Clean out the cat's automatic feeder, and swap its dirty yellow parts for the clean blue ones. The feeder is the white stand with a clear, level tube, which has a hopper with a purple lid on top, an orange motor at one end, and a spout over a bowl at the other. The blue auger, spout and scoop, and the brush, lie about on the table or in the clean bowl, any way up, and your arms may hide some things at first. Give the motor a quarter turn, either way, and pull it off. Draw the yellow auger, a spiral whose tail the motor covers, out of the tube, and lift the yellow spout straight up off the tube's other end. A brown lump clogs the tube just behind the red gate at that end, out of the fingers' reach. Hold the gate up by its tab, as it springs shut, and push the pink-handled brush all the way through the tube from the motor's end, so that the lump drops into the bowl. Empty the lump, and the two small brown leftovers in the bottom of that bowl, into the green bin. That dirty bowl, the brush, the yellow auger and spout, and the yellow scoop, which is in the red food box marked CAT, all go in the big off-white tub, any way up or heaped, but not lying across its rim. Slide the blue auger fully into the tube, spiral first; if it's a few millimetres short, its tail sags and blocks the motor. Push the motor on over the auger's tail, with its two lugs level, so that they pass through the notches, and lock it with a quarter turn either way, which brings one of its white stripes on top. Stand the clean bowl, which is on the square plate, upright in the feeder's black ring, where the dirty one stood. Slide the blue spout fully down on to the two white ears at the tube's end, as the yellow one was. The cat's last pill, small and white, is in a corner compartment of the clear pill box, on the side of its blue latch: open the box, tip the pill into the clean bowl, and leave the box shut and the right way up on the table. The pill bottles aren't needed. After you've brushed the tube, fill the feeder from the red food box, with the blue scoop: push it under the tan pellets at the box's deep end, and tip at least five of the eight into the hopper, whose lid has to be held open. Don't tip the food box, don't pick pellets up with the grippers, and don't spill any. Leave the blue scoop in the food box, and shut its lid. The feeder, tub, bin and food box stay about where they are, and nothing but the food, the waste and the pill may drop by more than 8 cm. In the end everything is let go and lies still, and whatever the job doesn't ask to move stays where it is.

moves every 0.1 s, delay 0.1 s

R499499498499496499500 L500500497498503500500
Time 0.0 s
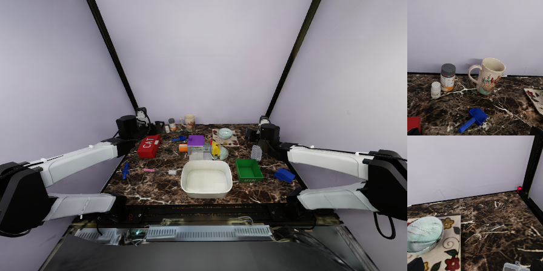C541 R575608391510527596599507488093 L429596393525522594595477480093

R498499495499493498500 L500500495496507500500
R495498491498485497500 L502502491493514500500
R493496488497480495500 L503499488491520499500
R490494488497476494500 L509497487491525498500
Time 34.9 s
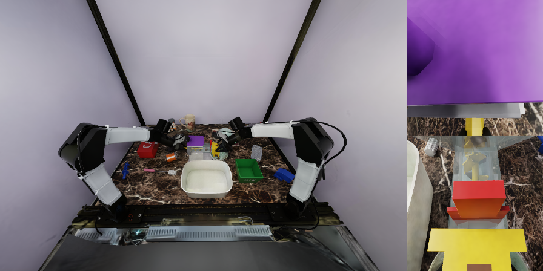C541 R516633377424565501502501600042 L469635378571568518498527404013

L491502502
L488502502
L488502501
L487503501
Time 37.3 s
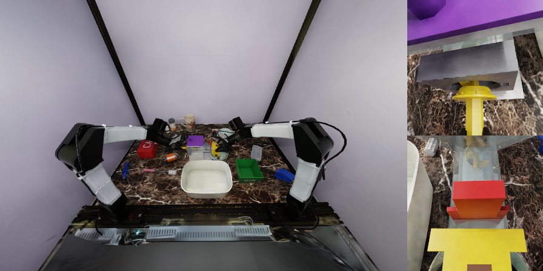C541 R516633377424565501502501600042 L463634379571568517497527404013

L498503499
L499502499
L499502499
L499503499
L499503499
L499503499
L499503499
L489503499
L480504500
L469505500
L464505501
L461505501
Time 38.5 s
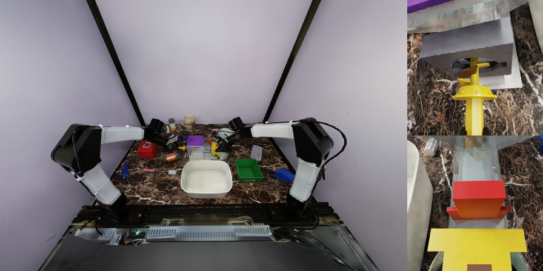C541 R516633377424565501502501600042 L456635378571568517498527404013

L462504501
L462504500
L464501500
L465491497501503500490
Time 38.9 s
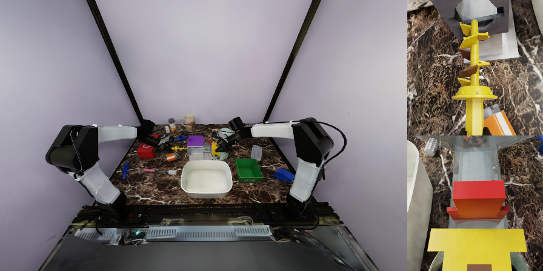C541 R516633377424565501502501600042 L442637379568571519500525403013

L469479493500505500490
L476471492501506499490
L483458489503506500490
L487453483503506501490
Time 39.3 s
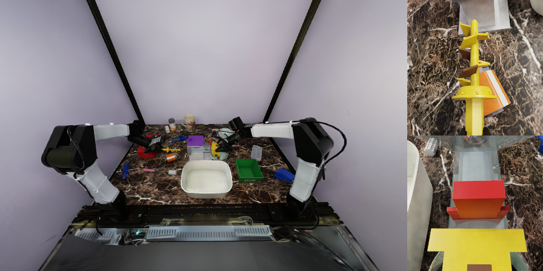C541 R516633377424565501502501600042 L430635377565574516499522402013

L488450477503506503490
L492459483502505502490
L500465477502504503490
L509470471501503503490
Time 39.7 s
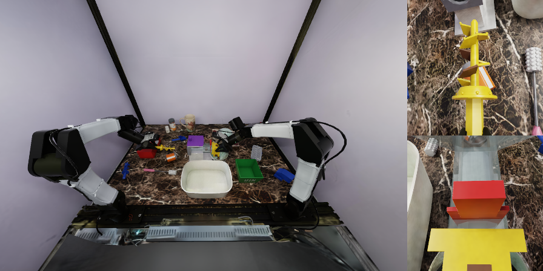C541 R516633377424565501502501600042 L426625371561578515494523403013

L514469463502502504490
L514474471502502502490
L523484471500500501490
L529495473498499501490
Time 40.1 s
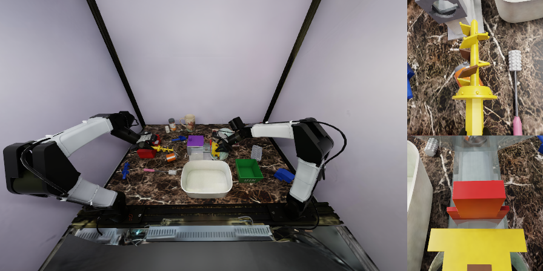C541 R516633377424565501502501600042 L427616362557581518491528404013

L538499469498498501490
L532494479
R500497500 L533493488504496498490
R500493500 L536497494504494498490
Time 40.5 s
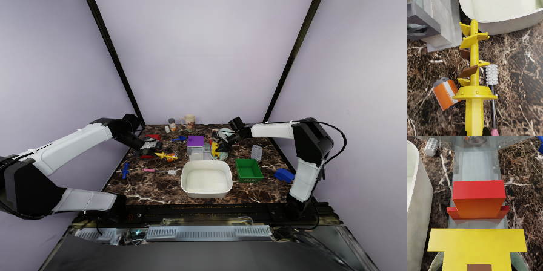C541 R516633377424565501502501600042 L436617350553584515487525404013

R500490500 L544503491504495498490
R500489500 L540499494504496497490
R500485500 L539498500505494495490
R499482499 L542498503506493495490
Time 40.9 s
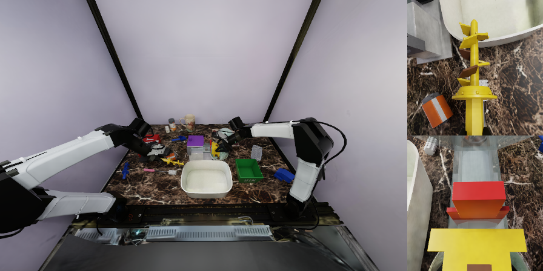C541 R516633377425566501503501600042 L445620344549586515486525404013

R499478499 L549503500506494495490
R499478499 L545500500505495494490
R499475499 L545500504505493493490
R499472500500500503490 L547503506505493492490
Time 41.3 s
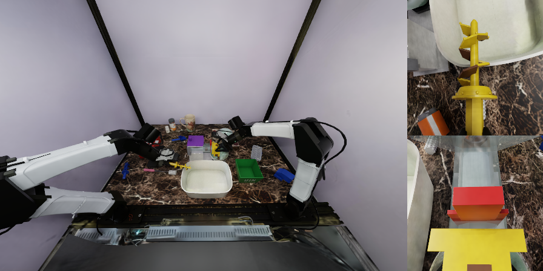C541 R516632377426567501503502600042 L455623341547586519487528405013

R499468500500500504490 L554508504505494493490
R499469500501500504490 L548506502504496492490
R499467500501500505490 L549505506505495491490
R499465500501500505490 L550505507505494490490
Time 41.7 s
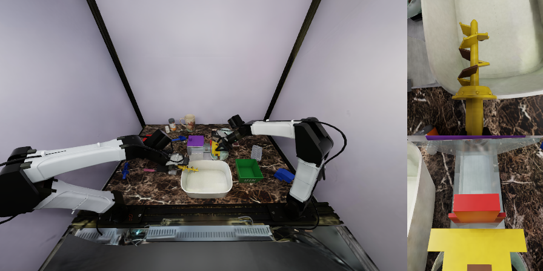C541 R516631376427568500503503600042 L466629340546586523489531406013

R499462500501500505490 L557508505505495490490
R499463500502500505490 L551506503504496490490
R499463500502500505490 L550507505505496489490
R499464500503500506490 L551507507505495488490
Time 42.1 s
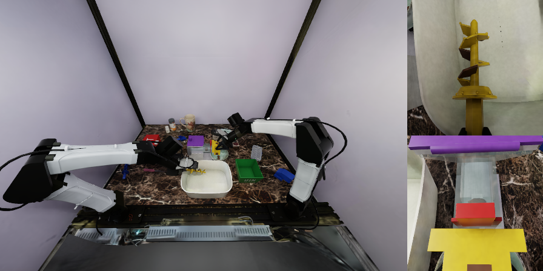C541 R516628376427568499503504600042 L475634339545585526491534406013

R499463500503500506490 L557512506506496488490
R499465500503499506490 L550509504504497488490
R499467500503499506490 L547510506505497487490
R499470500503499506490 L543509509505496485490
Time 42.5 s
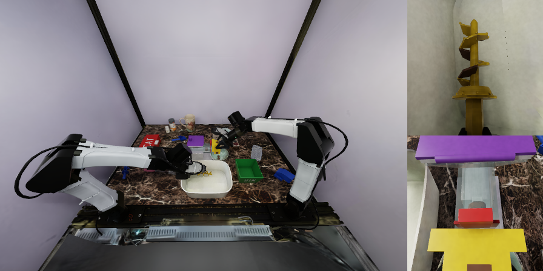C541 R516625377427569499503504600042 L485642340546583531494538408013

R499472500503499506490 L543512509505497485490
R499472500504499506490 L538510505504498487490
R499472500504499506490 L530511504502499489490
R499473500504499506490 L526508503501499490490
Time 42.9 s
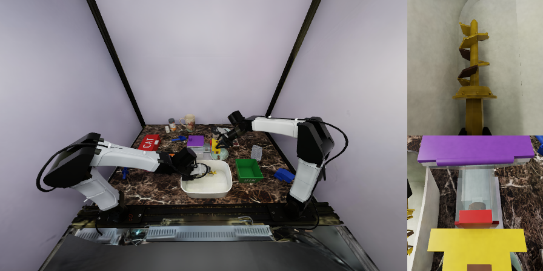C541 R516625377427569499503505600042 L490647343549580535498541409013

R499473500503499506490 L523510502501500491490
R499473500504499506490 L520508502500500492490
R499473500504499506490 L520505502501500492490
R499473500504499506490 L520502502501501492490
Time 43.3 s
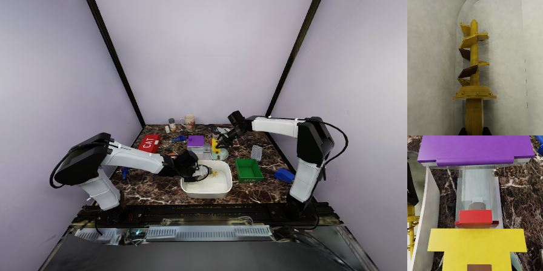C541 R516625377427569499503505600042 L491652343549580535499541409013

R499473500504499506490 L521501501501501491490
R499473500504499506490 L520502502500501492490
R499474500503499506490 L519504501500501493490
R499478500502499505490 L517503500500501493490
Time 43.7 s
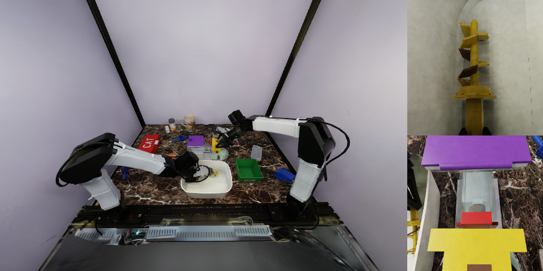C541 R516622376426567501503502600042 L493653344551578536500542409013

R498488501501499504490 L515502498500501494490
R497498500 L513502497499501495490
R497503500 L513501497499501496490
R497503500 L513501497499501496490
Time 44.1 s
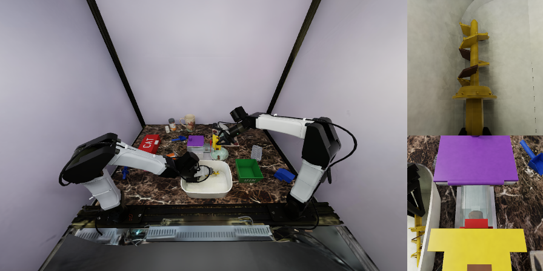C541 R517618377425566502503500600042 L494653344552577537501543410013

R497503500 L513501497499502496490
R497503500 L513501497499501496490
R498503500 L513501497499501496490
R498504501 L513501497499501496490
R498504502 L513501497499501496490
R499504502 L513501497499501495490
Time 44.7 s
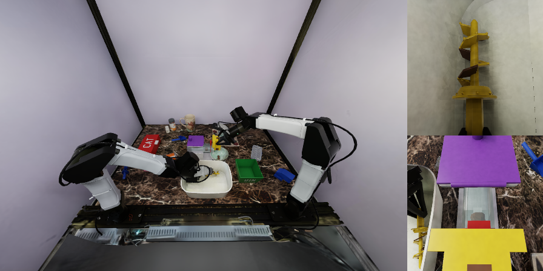C541 R516617376424565501502501600042 L494653345552577537501543410013

R499505502 L511501498499501496490
R499505503 L508500498499501497490
R499505503 L506499498
R499505503 L506500498
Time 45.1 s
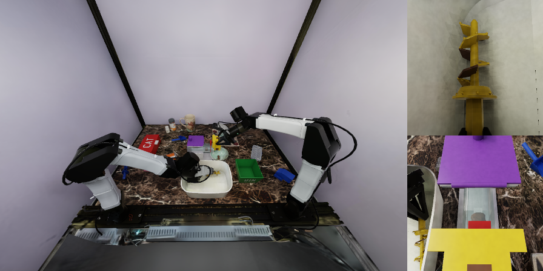C541 R516617376424565501502501600042 L495653345553576537502543410013

R499505503 L506499498
R499504503 L506500498
R499505503 L506499498
R499505502 L506500498
R499505502 L506500498
R499505502 L506499498
R499505502 L506500498
R499505502 L506499498
R499505502 L506500498499501498518
R499505502 L506500498499501498518
R499505502 L506499498499501498516
R499505502 L507496498499501497500
R499505501 L507494498499501497500
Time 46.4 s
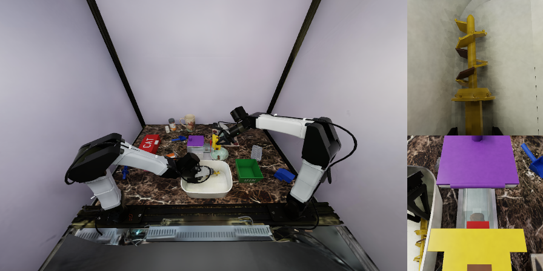C541 R516617377423564501502501600042 L494655345552577537501543410030

R499505501 L507494498499501497500
R500504500 L507494498499501497500
R500503499 L507494498499501497500
R500502499 L507494498499501497500
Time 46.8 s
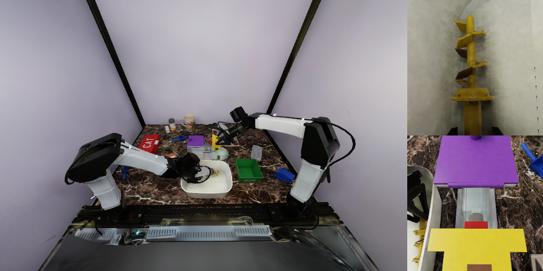C541 R516618377424564501502501600042 L494655345552577537502542409030

R500502499 L507494498500501497500
R500502499 L507494498500501497500
R500503499 L505483497500501497500
R500503499 L503473497500501497500
R502498494499499499490 L495461492500501500500
R504493488499498499490 L491448487500501502500
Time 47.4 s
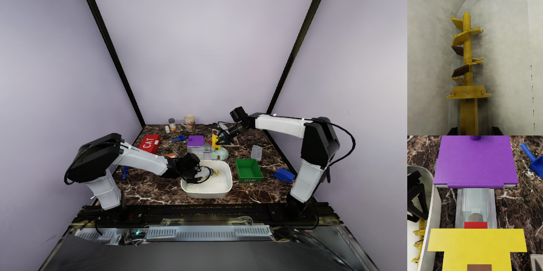C541 R516618377423564501502501600042 L493654344551578536501541409030

R505489484499497499490 L487443484500501503500
R500477466499493499490 L473443479499500509500
R495464450499490500490 L457449476497499515500
R487460442501489501490 L447459478495499518500
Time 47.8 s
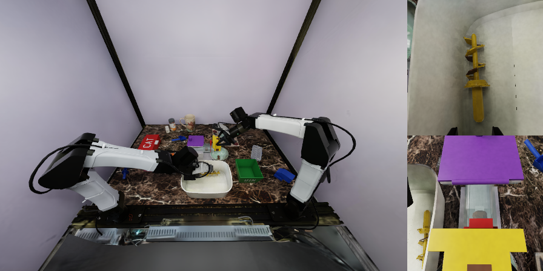C541 R517617374425566498501504600042 L490637338549580534497540408030

R480461440502489501490 L444466482494499517500
R478470445501490501490 L443475486494498516500
R479480457501492501490 L454486489495499513500
R481490463500494500490 L454489494495499511506
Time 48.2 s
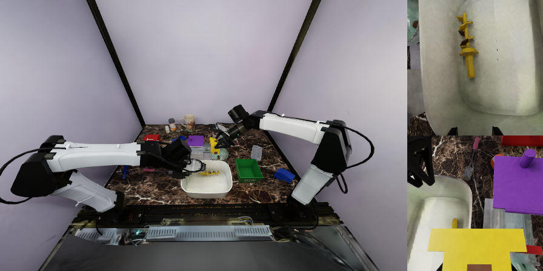C541 R509609356425565489488503599042 L476627332537588529492534406031

R483494467500497500490 L452488498494499509506
R480496464501497500490 L448486499493500508500
R483497469502497500490 L459486498494502505500
R483503471503498500490 L460489498494504504500
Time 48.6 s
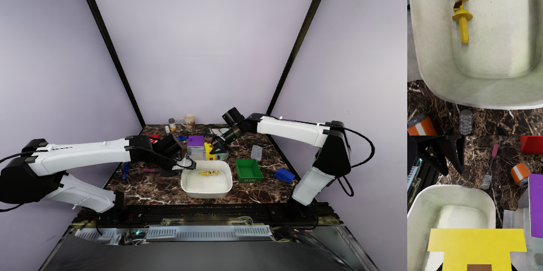C541 R503609347425564483482505598042 L464625333530592526495528404035

R483509476503499500490 L459494499493505503500
R480515474504499499490 L453496502492504503500
R483510478504499500490 L461497499494505502500
R482514479504499500490 L461503496493506503506
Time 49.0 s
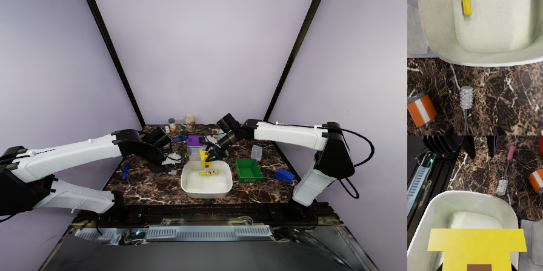C541 R497613339426564479477506597042 L452622337529593522497524403035

R482521484504500500490 L461510496492507503506
R480530483503499499490 L453514499490506503500
R483527486503499499490 L461512498492505502500
R483532486503498498490 L465512496492508500500
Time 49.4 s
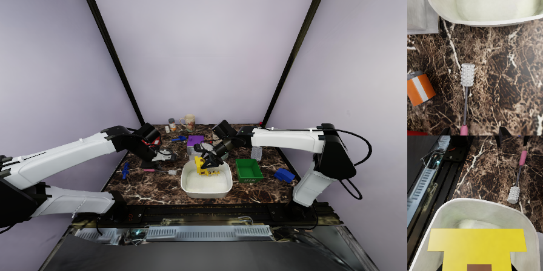C541 R492619332426563476473505596042 L439624340526595516498518402041

R485535489503499499490 L466513497492509498500
R483540488503498499490 L461516500491508498500
R487535490503499499490 L468514499492507498500
R489532492503499499490 L472516497492509497500
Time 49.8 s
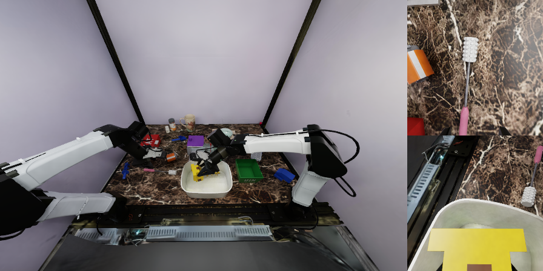C541 R488628329428564473470506595042 L428627344527595513500514401041

R491528496504499500490 L473519498491509496500
R490528497504499500490 L466522501491507495500
R493526496504499499490 L474518499492507495500
R494525495503499499490 L477519499493508493500
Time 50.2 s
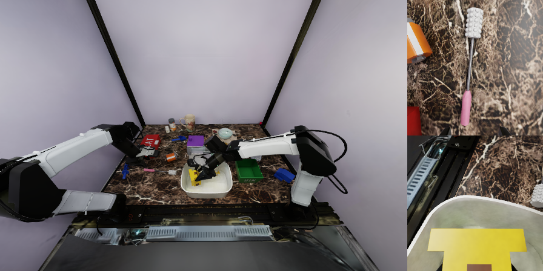C541 R486636328428564472469506595042 L416632348529595507499508400041

R494520495504500500490 L479520501493508491500
R493519496504500500490 L474523505492506490500
R495517496503500499490 L479519503494505492500
R496517496503501499490 L485516505497505491500
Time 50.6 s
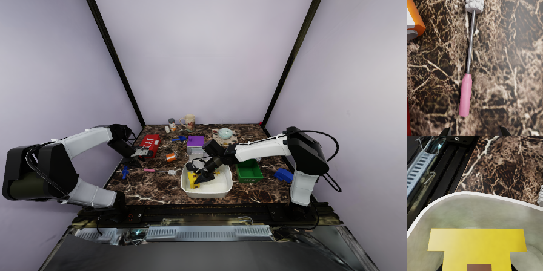C541 R484639327428563472468505594042 L408639350534594499500499400041

R497515497503501498490 L490511508501505490500
R497514497503501499490 L490512510500503489500
R497514496503501498490 L490511510500502490500
R497514497503501498490 L494507510501502491500
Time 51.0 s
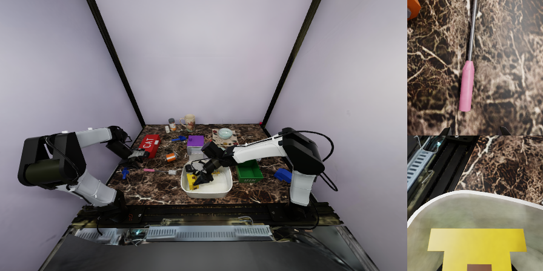C541 R483642327427563472467504594042 L403644352540592497499497400041

R499513497503502498490 L496502509503502492500
R500512497503502498490 L498499507503502493500
R500510498502502497490 L500499505502501493500
R501509498502502497490 L502501505502501492500
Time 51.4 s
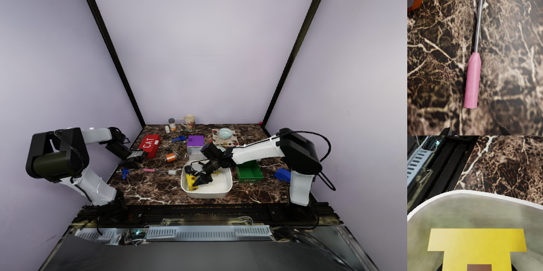C541 R482643327427562472467504594042 L401647354543590497499498400041

R501508498502501497490 L502502505501500492500
R501507498503501498490 L502503505501499492500
R500507498503501498490 L502502504501499492500
R500507498503501498490 L503499503502500493500
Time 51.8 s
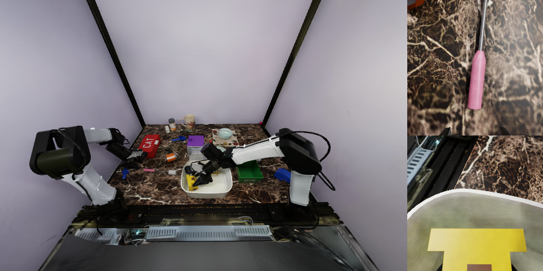C541 R482643327427563472467504594042 L400649355546589498500498400041

R500507498503501498490 L503497501501500494500
R501507498503501498490 L504496499501501495500
R501507498503501498490 L504496498500501495500
R501507498502501498490 L504496498500501495500
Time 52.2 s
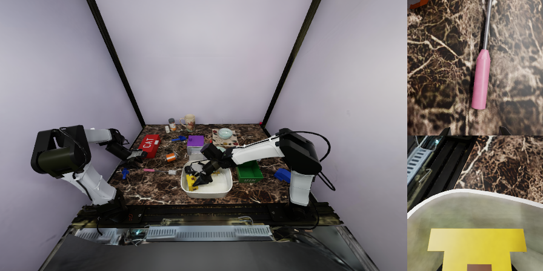C541 R482643326427563472467504594042 L400649356547588499500499400041

R501507499502501498490 L504496498500501495500
R502507499502501498490 L504496498500500495500
R502506499502501498490 L504496498500500495500
R501506499502501498490 L504496498500500495500
R502506498 L504496498500500495500
R502506498 L504496498500500496500
R501506498 L504496498500500496500
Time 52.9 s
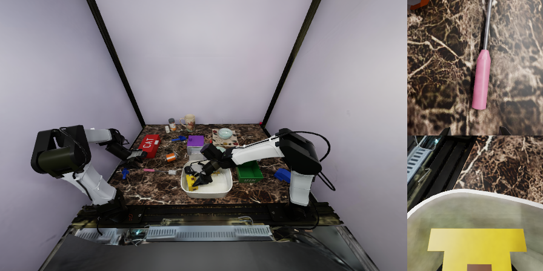C541 R482643327427563473468503595042 L400649356548588499500499400041

R501506498 L504497498500501496500
R502506498 L504497497500501496500
R502506499501501498519 L507502496499504496500
R502506499501501498519 L511507495499507497500
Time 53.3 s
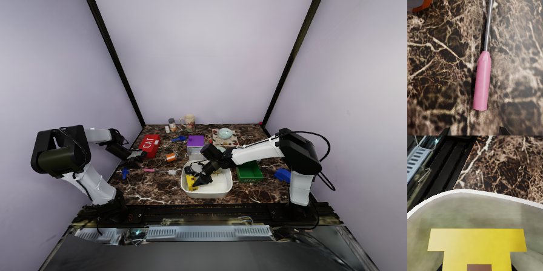C541 R482643326427563473468503595043 L401649356548588500500500400041

R502506499501501498516 L516513494499509497500
R502506498 L520518493499511497500
R502506498 L521520492499509497500
R502506498 L519521491498506497500
